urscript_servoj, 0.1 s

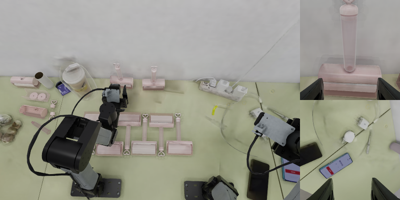R joints -40 65 88 -86 0 -100, 168 -371 313, 35 -29 -89, 79 -42 45, 43. L joints -12 107 24 74 -10 -2, 419 170 102, 99 -3 -16, -3 -100 0, 61. Camera 57 11 811, 39 1 -92, 3 -100 0
servoj([-0.6935, 1.1311, 1.5389, -1.5032, 0.0024, -1.7530]) # right
rq_move(143) # right
servoj([-0.2097, 1.8717, 0.4129, 1.2953, -0.1788, -0.0335]) # left
rq_move(97) # left

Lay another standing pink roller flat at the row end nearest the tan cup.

servoj([-0.6915, 1.1254, 1.5439, -1.5034, 0.0038, -1.7518]) # right
rq_move(141) # right
rq_move(99) # left
